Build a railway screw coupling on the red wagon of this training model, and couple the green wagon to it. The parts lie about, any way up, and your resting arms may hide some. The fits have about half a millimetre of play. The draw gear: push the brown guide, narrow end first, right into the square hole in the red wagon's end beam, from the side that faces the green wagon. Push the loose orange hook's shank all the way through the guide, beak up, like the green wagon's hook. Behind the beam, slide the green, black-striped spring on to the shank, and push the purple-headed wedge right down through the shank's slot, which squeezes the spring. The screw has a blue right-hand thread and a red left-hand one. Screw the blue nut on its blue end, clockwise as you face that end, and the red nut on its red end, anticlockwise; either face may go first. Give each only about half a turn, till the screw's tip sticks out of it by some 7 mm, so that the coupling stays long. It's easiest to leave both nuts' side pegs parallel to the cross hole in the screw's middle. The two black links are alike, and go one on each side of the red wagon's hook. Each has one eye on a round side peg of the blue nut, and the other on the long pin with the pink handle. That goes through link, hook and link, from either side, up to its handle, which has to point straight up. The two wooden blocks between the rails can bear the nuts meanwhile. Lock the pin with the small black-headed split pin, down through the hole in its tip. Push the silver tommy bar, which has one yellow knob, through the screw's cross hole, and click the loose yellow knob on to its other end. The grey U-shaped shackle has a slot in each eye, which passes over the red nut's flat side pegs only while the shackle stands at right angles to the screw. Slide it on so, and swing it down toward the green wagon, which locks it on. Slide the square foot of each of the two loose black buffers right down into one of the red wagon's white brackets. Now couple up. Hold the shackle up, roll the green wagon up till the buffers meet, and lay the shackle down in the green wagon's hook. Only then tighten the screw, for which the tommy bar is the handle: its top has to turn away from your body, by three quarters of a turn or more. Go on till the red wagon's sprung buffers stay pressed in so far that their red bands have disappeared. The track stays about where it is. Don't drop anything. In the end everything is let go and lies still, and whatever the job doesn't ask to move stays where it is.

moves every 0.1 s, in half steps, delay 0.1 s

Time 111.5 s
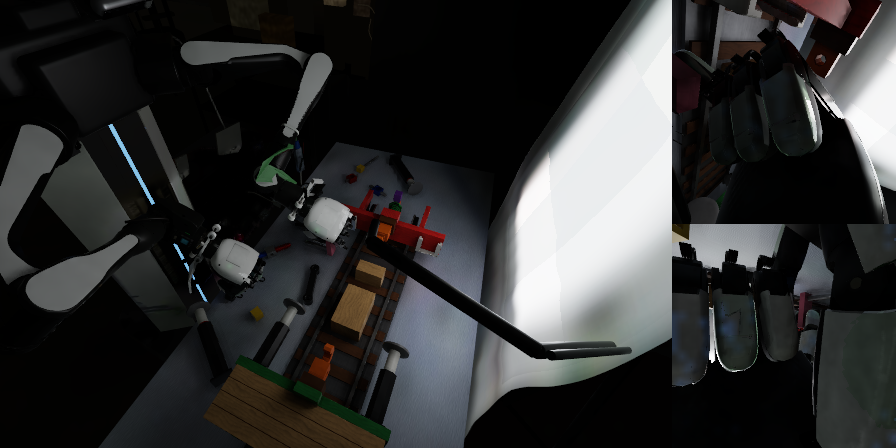C547 R442663352508586551407488535016 L498655378499599484591495459012

R517454500520500484490 L527420490498500499491
R511470493519502488490 L529428491
R511476487516502491490 L535432485
R517476489518502489490 L540436482497498501491
R522474491517500487490 L543438479
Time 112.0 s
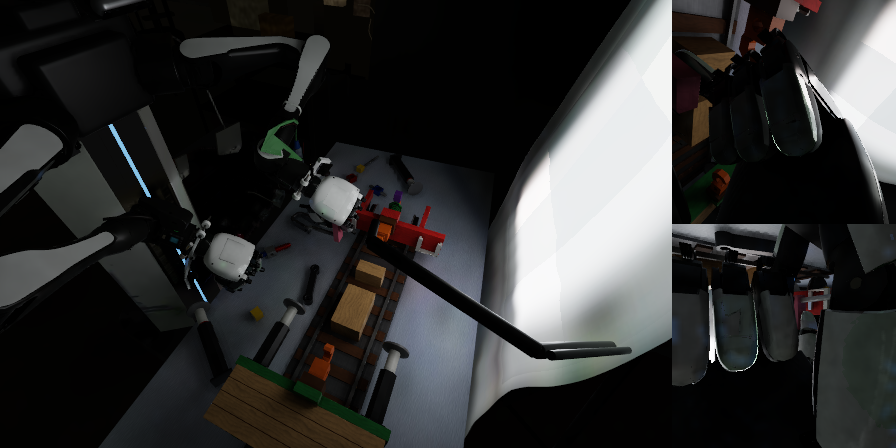C547 R445656354516574565406491534016 L504639375498599484590495458012

R525474490517500487490 L548440476498498499491
R530474493519500488490 L550442473
R530476491517500489490 L546446471497500501491
R537476492517502487490 L548448470
R541474493517502487490 L551448469
